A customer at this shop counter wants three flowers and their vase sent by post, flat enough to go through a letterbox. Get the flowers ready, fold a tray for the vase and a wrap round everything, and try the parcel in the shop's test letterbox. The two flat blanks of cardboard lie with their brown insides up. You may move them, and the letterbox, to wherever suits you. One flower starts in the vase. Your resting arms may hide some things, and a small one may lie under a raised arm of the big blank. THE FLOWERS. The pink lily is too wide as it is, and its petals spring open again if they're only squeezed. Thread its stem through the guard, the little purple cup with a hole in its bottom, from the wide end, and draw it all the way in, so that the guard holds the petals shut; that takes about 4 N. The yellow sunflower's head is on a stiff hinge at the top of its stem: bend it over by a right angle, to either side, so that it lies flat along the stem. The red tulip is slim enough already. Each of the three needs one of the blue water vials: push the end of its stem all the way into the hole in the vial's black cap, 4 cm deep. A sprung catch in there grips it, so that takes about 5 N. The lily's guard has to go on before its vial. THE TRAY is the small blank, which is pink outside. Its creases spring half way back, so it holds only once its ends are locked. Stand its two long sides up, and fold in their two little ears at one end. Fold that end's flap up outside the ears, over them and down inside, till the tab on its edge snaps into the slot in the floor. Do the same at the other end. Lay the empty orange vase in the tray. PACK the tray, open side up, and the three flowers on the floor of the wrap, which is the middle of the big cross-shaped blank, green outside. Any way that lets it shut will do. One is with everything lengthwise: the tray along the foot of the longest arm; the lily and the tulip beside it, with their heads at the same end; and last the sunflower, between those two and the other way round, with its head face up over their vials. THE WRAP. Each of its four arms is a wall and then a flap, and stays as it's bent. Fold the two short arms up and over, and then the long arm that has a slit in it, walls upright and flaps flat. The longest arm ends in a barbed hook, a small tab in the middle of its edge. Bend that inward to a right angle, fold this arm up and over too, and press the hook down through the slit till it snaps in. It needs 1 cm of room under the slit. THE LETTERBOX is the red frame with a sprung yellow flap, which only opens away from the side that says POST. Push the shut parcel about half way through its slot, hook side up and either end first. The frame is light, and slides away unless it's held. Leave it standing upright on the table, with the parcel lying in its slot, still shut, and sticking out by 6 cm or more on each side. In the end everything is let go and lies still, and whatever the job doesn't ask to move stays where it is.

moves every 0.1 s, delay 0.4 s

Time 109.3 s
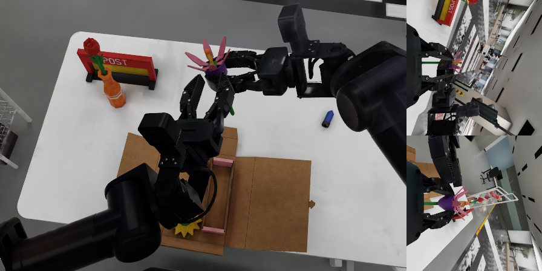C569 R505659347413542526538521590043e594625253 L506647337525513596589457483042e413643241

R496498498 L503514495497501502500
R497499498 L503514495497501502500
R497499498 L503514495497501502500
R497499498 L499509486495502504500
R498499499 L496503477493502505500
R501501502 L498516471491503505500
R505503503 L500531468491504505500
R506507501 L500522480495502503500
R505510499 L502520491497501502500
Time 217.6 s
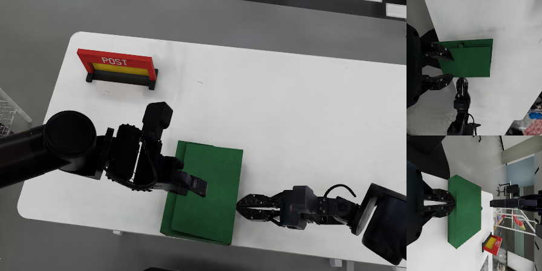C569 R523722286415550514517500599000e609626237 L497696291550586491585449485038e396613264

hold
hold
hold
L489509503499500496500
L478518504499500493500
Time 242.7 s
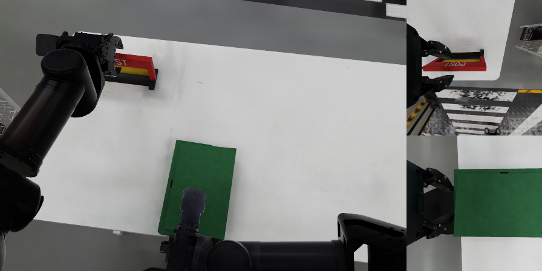C569 R492731261501600507599500483070e573641245 L443708389508586550512450586046e427625275

L498497488494500501486
L497498487494500501490
L498500487493500500484
L497500488493500501488
L498499495497500501482
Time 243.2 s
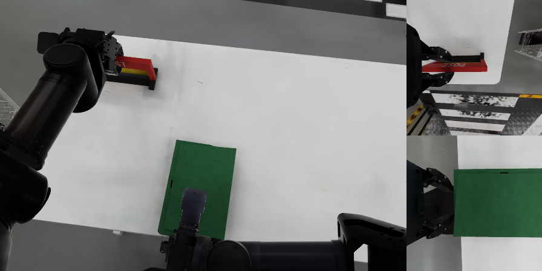C569 R492731261501600507599500483070e573641245 L442707385506590543512457589027e429623277

L499498500500500500484
L499498501500500500484
L499499501500500500484
L499499501
L499489498
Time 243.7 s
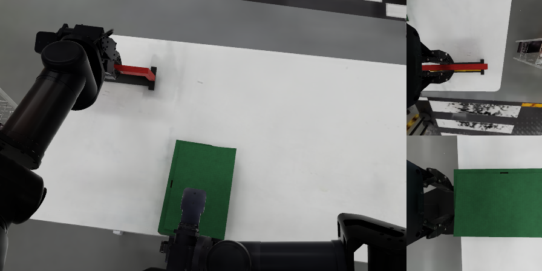C569 R492731261501600507599500483070e573641245 L442707380505594534513466593016e428623277

L498481495
L510479491499500500490
L524481486496501500490
L532482484495502500490
L520487491e506506498
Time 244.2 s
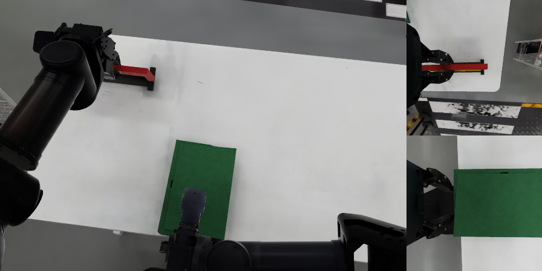C569 R492731261501600507599500483070e573641245 L441705379504594533513467593016e427624276

L521492490498501500490e507507497
L526494484497500500490
L533492482497501500490
L523495488
L521497488498500500490
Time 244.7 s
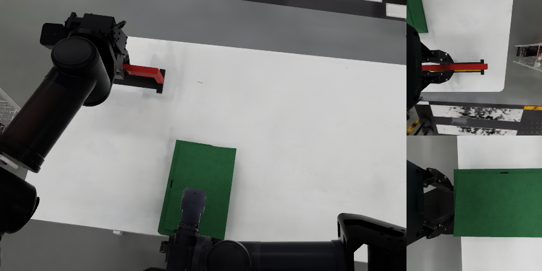C569 R492731261501600507599500483070e573641245 L450697372503596527514473595016e425626274

L525497484497500501490
L535497481496502500490
L522498488
L520499488498500500490e504497504
L525500484498500501490e506497505
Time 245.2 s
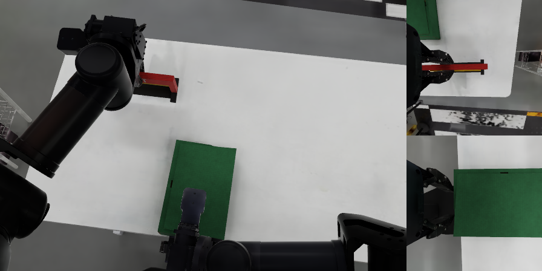C569 R492731261501600507599500483070e573641245 L462695365502598522513478597016e429628273

L532499482497502501490
L522498489
L521499489498500500490
L525501485498500501490
L534503481497501500490e515494507
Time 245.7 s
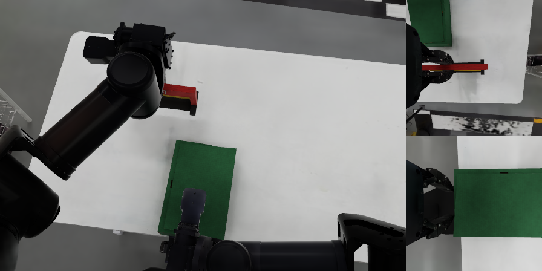C569 R492731261501600507599500483070e573641245 L476695356502599516514484598016e433629274

L521502488e506490509
L518502491499501502490
L524505487497501502490
L530507482496501501490
L519504489
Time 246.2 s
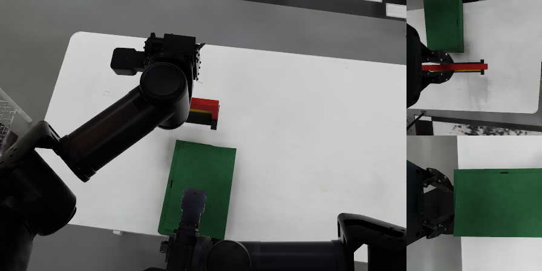C569 R492731261501600507599500483070e573641245 L489696348503599510515489598016e440629275

L513506492498500500490e508491507
L512508492497500500490e508489509
L510506495498501502490
L509505497
L508505496499500501490
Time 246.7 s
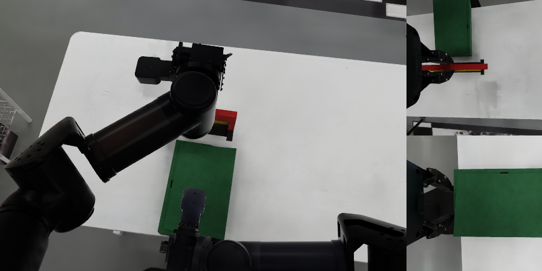C569 R492731261501600507599500483070e573641245 L500699341502600506516494599016e448628276

L506504497498500500490e505491506
L506503497e503489508
L502500502
L503502499500500501490
L506503497
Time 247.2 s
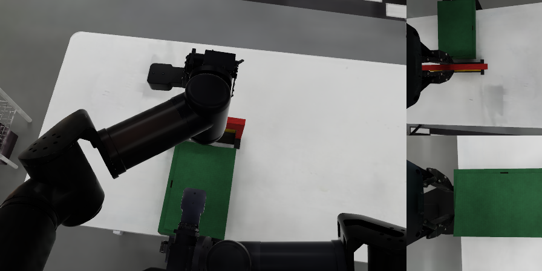C569 R492731261501600507599500483070e573641245 L506704336502600500516500599016e452625278

L504502498e504491505
Le501491506
L497497504
L499498503
L500499502
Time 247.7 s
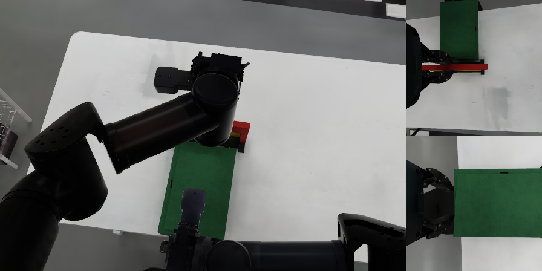C569 R492731261501600507599500483070e573641245 L508705336501600500516500599016e454623280

L500498502
hold
hold
hold
hold
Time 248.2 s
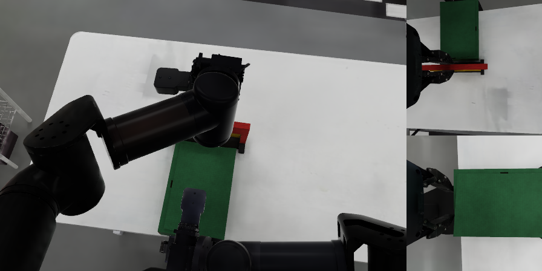C569 R492731261501600507599500483070e573641245 L508705336500600500516500599016e454621281

L501504500499501500490
L501508499
L500509499
L500508498
L501508499
L501508499
L500507499
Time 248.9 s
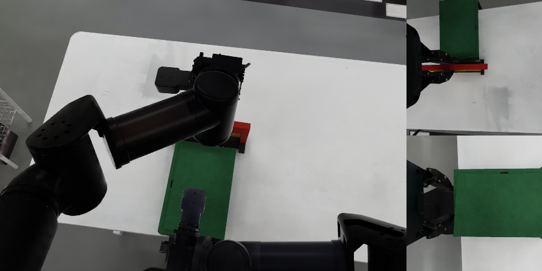C569 R492731261501600507599500483070e573641245 L508706337500600500517500599016e455621281

L500504499
L500502499
L500502498
L500502498
L500502499
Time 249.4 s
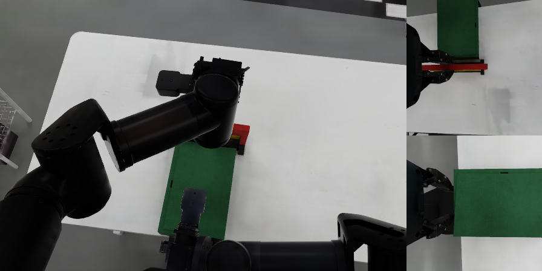C569 R492731261501600507599500483070e573641245 L508709337500600500517500599016e456622280

L500502499
L500502499
L500502499
L500502499
L500502498
L500502498
L500502499
L500502499
R502500509 L500502498
R504499517501500500500 L500502498
R505499524504500500500 L500502499
R505500522505500499500 L500502499
R506500524505500498500 L500502498
R505499524505500499500 L500502498
R507499531507500499500 L500502498
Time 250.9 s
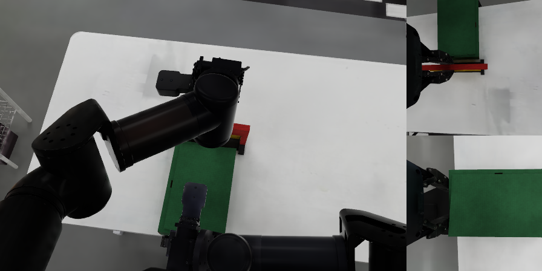C569 R492730266501600508599501484070e573640246 L508709337501600500517500599016e456622280

R508499535508500498500 L500502498
R509499539508500498500 L500502498
R508498539508500498500 L500502498
R507499527506500498500 L500502498
R506499525505500499500 L500502498
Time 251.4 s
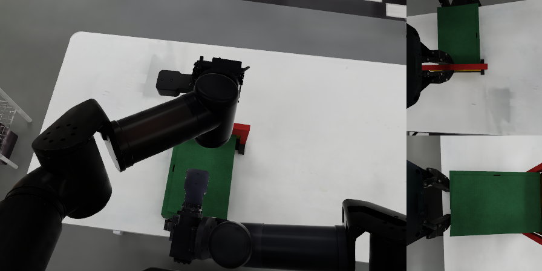C569 R494730277502599517599500484070e572638249 L508709337501600500517500599016e456622280

R505499525506500499500 L500502498
R507498527506501499500 L500502498
R504499516503500499500 L500502498
R504500513503500499500 L500502498
R503499514503500499500 L500502498
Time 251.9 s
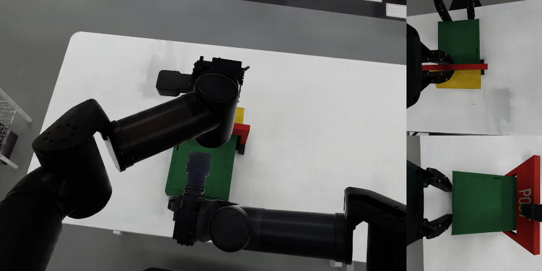C569 R496730291504596527599500484070e571636252 L508709337501600500517500599016e456622280

R504499514503500499500 L500502498
R503499512 L500502498
R503500510502500499500 L500502498
R503500509503500499500e499503497 L500502498
R503500509e500503496 L500502498
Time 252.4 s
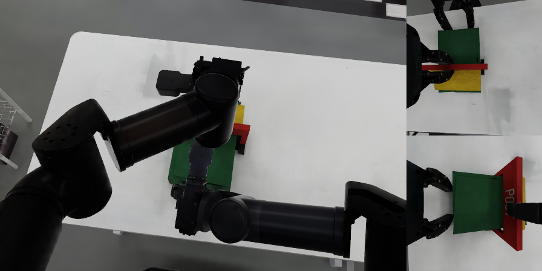C569 R498730299505594533599500484070e570635254 L508709337501600500517500599016e456622280

R503501507 L500502498
R503500506501501500500 L500502498
R502500504 L500502498
R501500502 L500502498
L500502498
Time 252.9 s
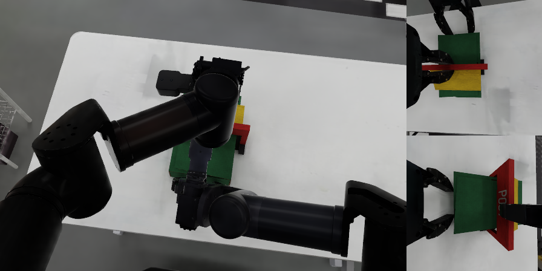C569 R498729304506593536599500484070e569635254 L508709337501600500517500599016e456622280

L500502498
L500502498
L500502498
L500502498
L500502498
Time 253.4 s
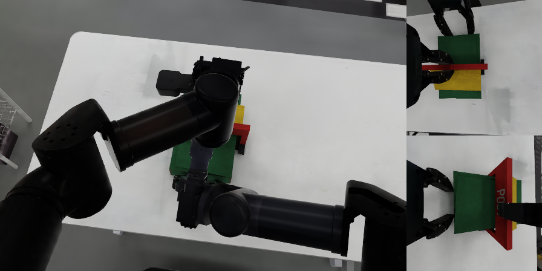C569 R499729305506593537599500483070e571635253 L508709337501600500517500599016e456622280

L500502498
L500502498
L500502498
L500502498
L500502498
R504491488 L500502498500500501528
R507483477 L500502498500500501528
R502488479 L500501498500501500524
R509484482 L494481499500500500510
R522476482 L490461501
R524474484 L481464504
R518476487 L473477502
R514480489 L469487499
R509487493 L482491500e478490504
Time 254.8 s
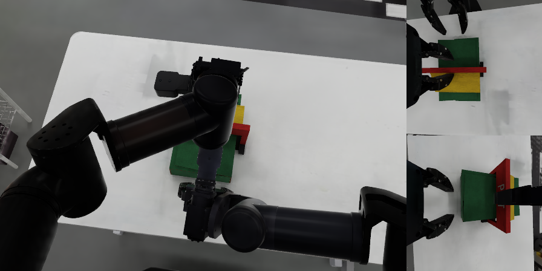C569 R505722297507593537598500483070e578635251 L506705335500600499516501599042e453622281

R506489494 L487492500e483489504
R507489494 L484490502
R508490494 L483492501
R506492495 L488494500
R504493496e507491505 L491494500
